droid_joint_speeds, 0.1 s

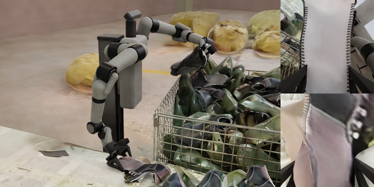R joints -7 86 -93 -87 93 -62 -6, 173 -470 19, 75 -13 -65, -23 -97 -8, 79. L joints -62 50 -57 -109 97 40 -50, 399 -65 441, -30 -95 -9, -65 14 75, 58. Torso joints 600. Base. Camera 662 -1736 881, -30 89 -34, 95 32 0

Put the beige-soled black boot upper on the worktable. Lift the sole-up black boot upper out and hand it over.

[-0.01, 0.00, 0.01, 0.00, 0.00, 0.00, -0.02, 0.56, 0.00, 0.00, 0.00, 0.00, 0.01, -0.01, 0.00, 0.81, 0.000, 0.000, 0.000, 0.00]
